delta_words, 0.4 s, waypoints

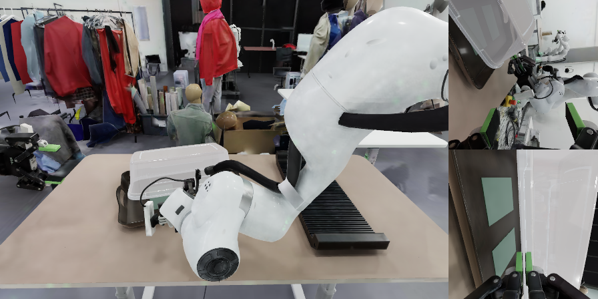R -99 444 581, -29 28 92, -9 -96 27, 7. L -400 328 533, 98 15 10, 14 -99 1, 88. Camera 662, 1 46 89, 100 -2 0

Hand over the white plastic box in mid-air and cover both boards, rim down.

R down 26 near 3 tipnear 4 tipright 1 close 7 L right 0 tipaway 0
